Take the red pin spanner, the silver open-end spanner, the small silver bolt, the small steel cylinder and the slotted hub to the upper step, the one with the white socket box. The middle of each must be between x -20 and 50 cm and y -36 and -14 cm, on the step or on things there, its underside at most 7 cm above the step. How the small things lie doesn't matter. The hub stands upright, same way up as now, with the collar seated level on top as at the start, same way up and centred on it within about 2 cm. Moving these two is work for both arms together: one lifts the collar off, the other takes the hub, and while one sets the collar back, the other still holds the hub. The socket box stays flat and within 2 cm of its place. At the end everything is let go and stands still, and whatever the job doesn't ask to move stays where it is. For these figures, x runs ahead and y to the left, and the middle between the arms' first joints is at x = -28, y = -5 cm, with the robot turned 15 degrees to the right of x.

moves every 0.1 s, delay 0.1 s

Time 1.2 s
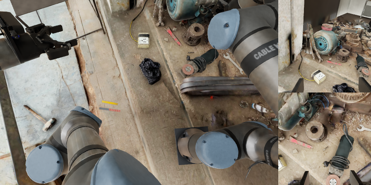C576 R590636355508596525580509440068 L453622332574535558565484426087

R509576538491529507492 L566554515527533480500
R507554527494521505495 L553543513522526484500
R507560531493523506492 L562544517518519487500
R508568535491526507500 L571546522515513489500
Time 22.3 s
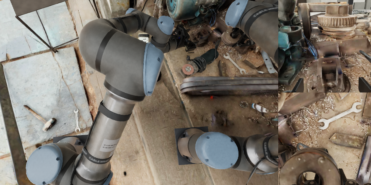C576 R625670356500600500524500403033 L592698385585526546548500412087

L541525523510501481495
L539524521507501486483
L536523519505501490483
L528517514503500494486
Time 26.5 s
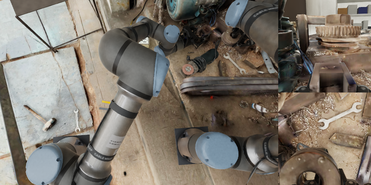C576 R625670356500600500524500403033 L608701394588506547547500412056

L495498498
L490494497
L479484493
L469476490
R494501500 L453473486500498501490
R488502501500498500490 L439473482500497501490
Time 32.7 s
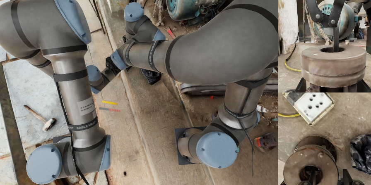C576 R503706360500600500575500434048 L499718368566506575575501434081

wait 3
R500492500 L496498495
R500485500 L492497490
R503477501500501499500 L482494478
R506470502500502499500 L473490469
R521474505501507499500 L461483461499498501500
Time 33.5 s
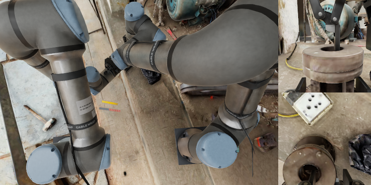C576 R503705360501600499575499434048 L497718366566506575575500434081

R536480508501511498500 L452477456497496502500
R558487511502517497492 L441466457493492505500
R576492513502522496492 L434457459489487507500
R591495515503526495488 L429451462486484509500
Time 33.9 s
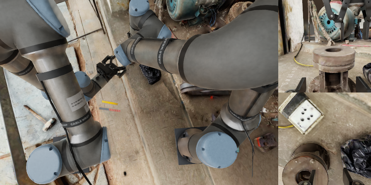C576 R511700362502600500569498428048 L486713356563510577578500437081

R600496516503528494488 L427448465484482509500
R605497516503530494487 L432450468485483509500
R608498517503531494492 L437453471485484509500
R609498517503531494488 L447460475487486507500
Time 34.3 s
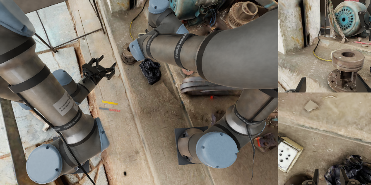C576 R534699365507600501551497414037 L468701348550524583586499448081

R610498517503532494491 L455466479489488506500
R608498516503531493489 L466474484492491505500
R606498515503530493491 L475481488494493504500
R596505510503526494492 L484487492496496503500
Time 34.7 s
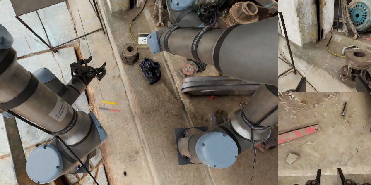C576 R560699369513599501527497404028 L457693343540534585591499458081

R587512505503521496495 L491492495498497502500
R570520498502515497500 L495496497
R556525493501509498500 L497498499
R540524491501505499500
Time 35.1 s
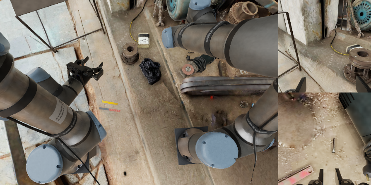C576 R581701371517599500509499400022 L454691342537537585592500461081

R528520492
R517514494
R510508496
R505504498
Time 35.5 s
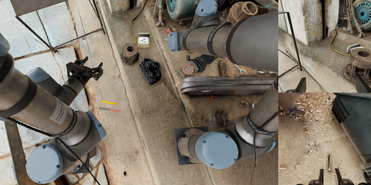C576 R588706369517599500505500400021 L453691342536537585592500461081

R503502499
hold
hold
hold
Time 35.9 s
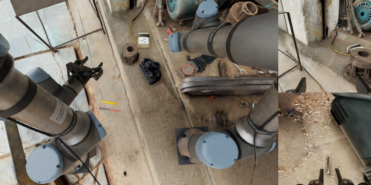C576 R589707369517599501505500400021 L453691342536537586592501461081

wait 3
R501507500500499500500
R502514500500498500500
R503522500
R504527500
R504524500
R504520500
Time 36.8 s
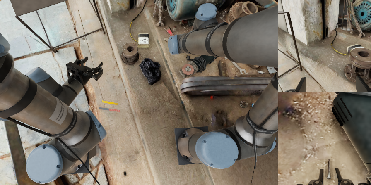C576 R590712369517598501507500400021 L453690342536537586592501461081

R503514500
R502508500
R501505500500499500480
R500502500500499500480
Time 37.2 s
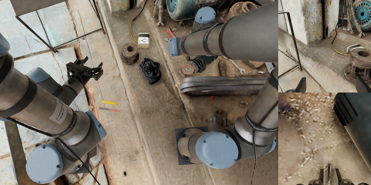C576 R591715369517598501507500400021 L453691342536537585592500461081

R500501500500499500480
hold
R500500500500500500487
R500500500500500500495
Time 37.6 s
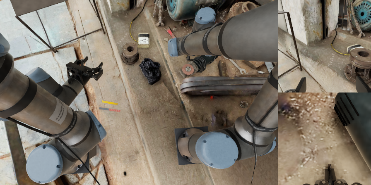C576 R591716369517598501508500400006 L453691342536537585592500461081

R499494500500500500495
R498487500500500500495
R498484500
R498481501
R498485501
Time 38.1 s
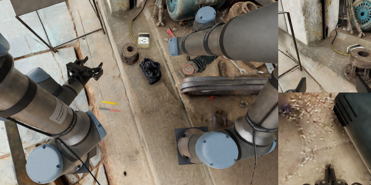C576 R591714368517598501508499400006 L453691342536537585592500461081

R498489501
R499493501
R499495502
R499497502
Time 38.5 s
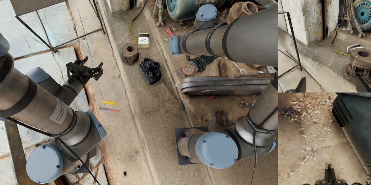C576 R591711368517598501508499400006 L453691342536537585592500461081

R499498502
hold
hold
hold
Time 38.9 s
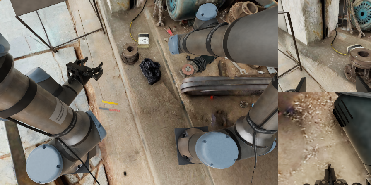C576 R591711369517598501508500400006 L453691342536537585592500461081

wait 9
R496495501
R491490504
R479481508500499500495
R468471513500497500495
R452475512500487500495
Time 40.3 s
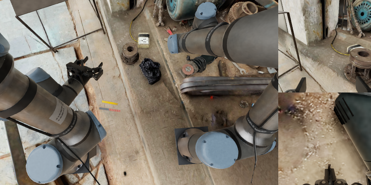C576 R589709369517598501508499400006 L453691342536537585592500461081

R439482510500478500495
R423494505500465500495
R411503502500455500495
R402510499500448500495
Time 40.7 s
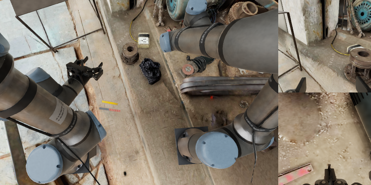C576 R575705372517598503524499403006 L453691342536537585592500461081

R398514497500444500495
R400516495500444500495
R404516495500446500495
R416518495500453500495
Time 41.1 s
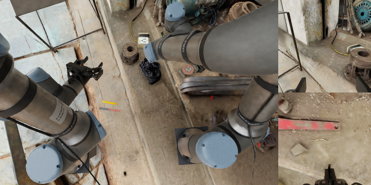C576 R551708372514599510564499423006 L453691342536537585592500461081

R427520495500459500495
R447531496500471500495
R463540498500480500495
R478544499500488500495
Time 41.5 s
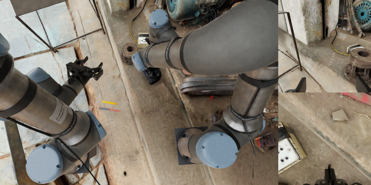C576 R533713371509599514586499450006 L453691342536537585592500461081

R488545500500494500495
R494537500500497500495
R497529500
R498518501500499500516
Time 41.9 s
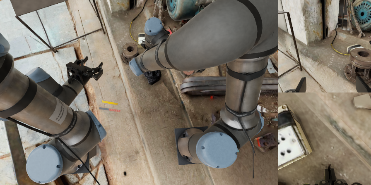C576 R530723370508599515590499456006 L453691342536537585592500461081

R498510501500499500516
R499505501501500500516
R499502501501500500516
R499501501501500501512
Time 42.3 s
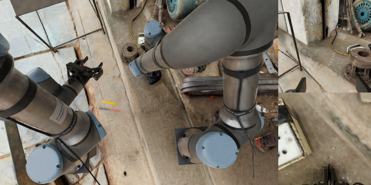C576 R529727370508599515590499457015 L453691342536537585592500461081

hold
hold
hold
hold
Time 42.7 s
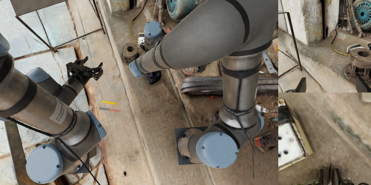C576 R529727371508598516590500457022 L453691342536537585592500461081

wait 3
R500492499
R499484498
R499465498
R498447499
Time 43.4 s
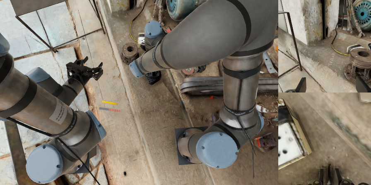C576 R529726370508599515590500457022 L453691342536537585592500461081

R503435498500498500500
R509427498499497500500
R528435496498492499500
R546445495498487499500
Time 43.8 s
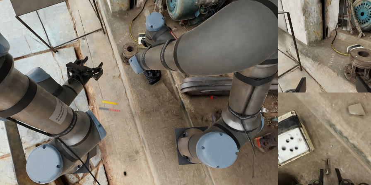C576 R530712370508599515591500458022 L453691342536537585592500461081

R569459493497481499500
R586470491496476500500
R599477490496473500505
R606481489495471500505
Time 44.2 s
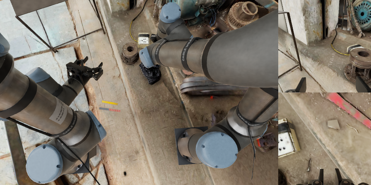C576 R545701369506599514596498471022 L453691342536537585592500461081

R609483488495469500507
R611484487495469499507
R611484487496469499506
R612484487496469499500
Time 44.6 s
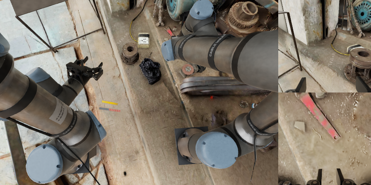C576 R571697366503599510600497496027 L453691342536537585592500461081

R612484487496469500505
R612484488495468500500
R612483489495468500505
R612483489495468500500
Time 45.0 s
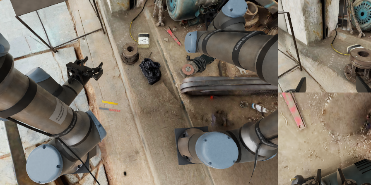C576 R598694363502600507597497522030 L453691342536537585592500461081

R612484489496469500505
R612485488495469499500
R604495488496472499500
R597504487496475499500
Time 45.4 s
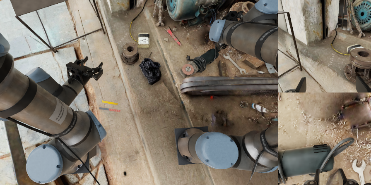C576 R625690360500600503588498547034 L453691342536537585592500461081

R581523486497481500500
R567540486498487500500
R550547487499492500500
R537550489500496500500
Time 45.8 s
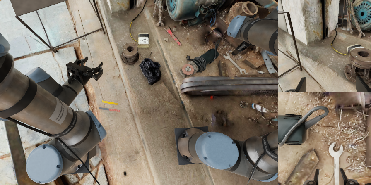C576 R645694356500600500579500561035 L453691342536537585592500461081

R525541492
R517532494
R510521496
R506513497
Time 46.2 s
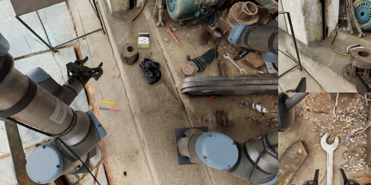C576 R652705354500600500577500563035 L453691342536537585592500461081

R503507499
R502503500
R500501500
hold
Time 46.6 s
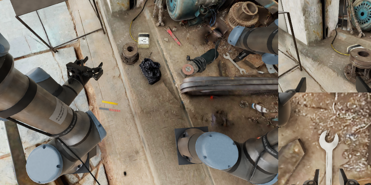C576 R654707354500600500577500563035 L453691342536537585592500461081

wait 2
R500506501
R501513501
R501521501
R501527501
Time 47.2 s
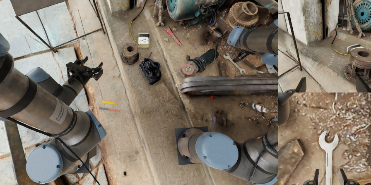C576 R654709354500600500577500563035 L453691342536537585592500461081

R501525500
R501521500
R501514499
R501509499
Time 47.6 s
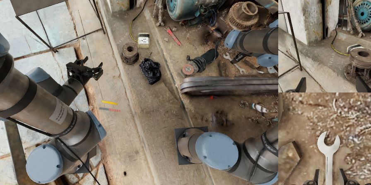C576 R654714354500600500577500563035 L453691342536537585592500461081

R500505499500499500465
R500503499500499500465
R500501499500499500465
hold
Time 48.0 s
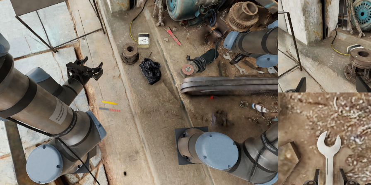C576 R654716354500600500577499564032 L453691342536537585592500461081

R500500500500500500473
R500500500500500500487
R499496502500500500489
R498493503500500500489
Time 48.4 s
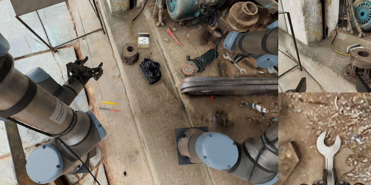C576 R654716354500600500577500564012 L453691342536537585592500461081

R496488506500500500489
R494483508
R494483509
R495484508
R497489507
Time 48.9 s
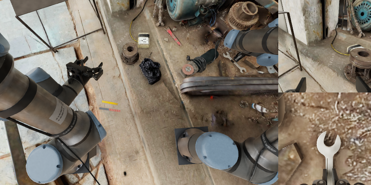C576 R653713355500600500577500564012 L453691342536537585592500461081

R498492505
R499494504
R499496503
R500496503
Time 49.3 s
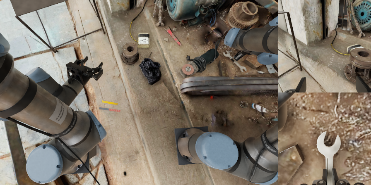C576 R652712355500600500577500564012 L453691342536537585592500461081

R500497503
R500497503
R500498502
hold
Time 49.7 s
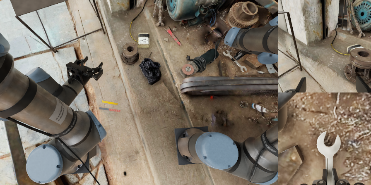C576 R652711356500600500577500564012 L453691342536537585592500461081

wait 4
R500492499
R500484499
R500465499
R500448500
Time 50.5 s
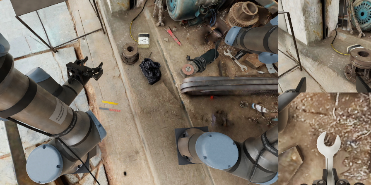C576 R652709356500600500577500564012 L453691342536537585592500461081

R498428499
R496413498
R481413491
R468417484
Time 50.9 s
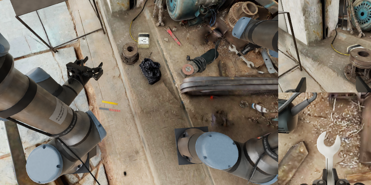C576 R651694356500600500577500564012 L453691342536537585592500461081

R446431473
R428445464
R415456457
R407463453
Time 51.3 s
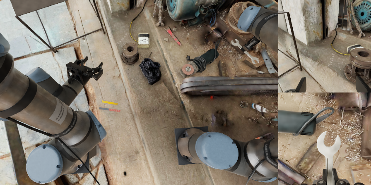C576 R640676351500600501577499564012 L453691342536537585592500461081

R403467450
R402469449
R400475448
R400480448
